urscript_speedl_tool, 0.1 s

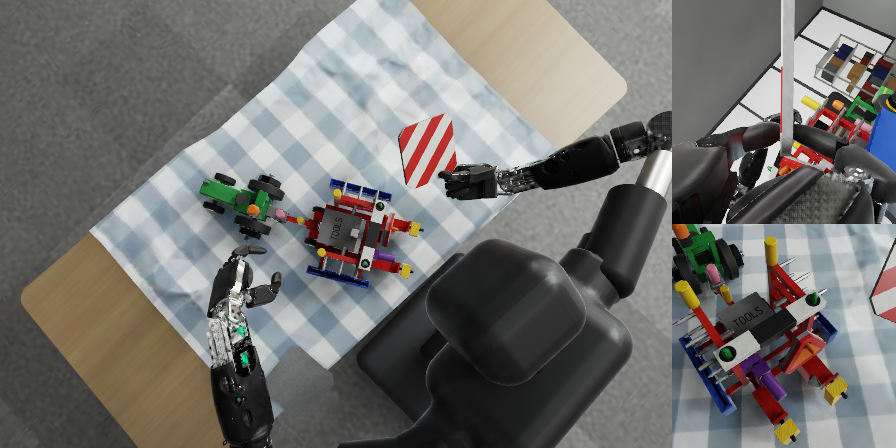R 203 945 198, -89 -44 -9, -44 81 39, 5, tips 18 36 142, 1 68 136, -2 40 81, -17 39 79, -33 39 78. L -121 890 20, 66 63 41, -54 2 84, 42, tips 6 20 147, 21 85 138, 14 40 79, 28 40 75, 44 41 72. Camera 1104, 0 99 10, 100 0 0

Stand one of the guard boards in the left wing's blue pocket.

speedl(in_tool([0.000, 0.000, 0.000, 0.00, 0.00, 0.00]), a=5) # right
rq_move(255) # right
set_thumb([0.000, 0.000, 0.000]) # right
set_index([0.000, 0.000, 0.000]) # right
set_middle([0.000, 0.000, 0.000]) # right
set_ring([0.000, 0.000, 0.000]) # right
set_little([0.000, 0.000, 0.000]) # right
speedl(in_tool([-0.091, -0.003, 0.036, 0.34, -0.38, -0.48]), a=5) # left
rq_move(131) # left
set_thumb([0.000, 0.000, 0.000]) # left
set_index([0.000, 0.000, 0.000]) # left
set_middle([0.000, 0.000, 0.000]) # left
set_ring([0.000, 0.000, 0.000]) # left
set_little([0.000, 0.000, 0.000]) # left
